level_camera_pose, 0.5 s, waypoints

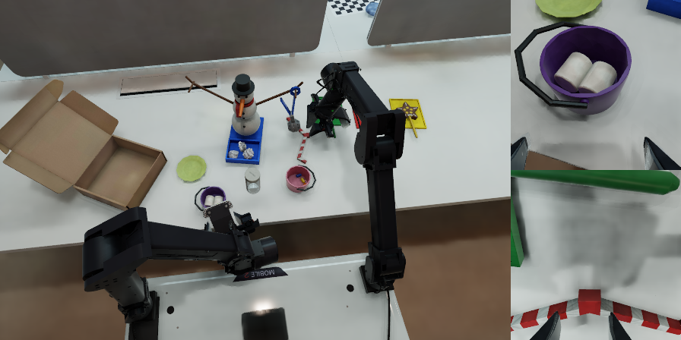R 165 792 603, -34 94 -6, 17 0 -99, 34. L -111 778 282, -32 57 76, 92 0 39, 76. Camera 824, -2 87 49, 100 2 0
R541698401466594494517500401034 L472694320468557576592500539076

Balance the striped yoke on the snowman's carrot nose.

R540702400466594494516499401033 L472694320468558575592501539076
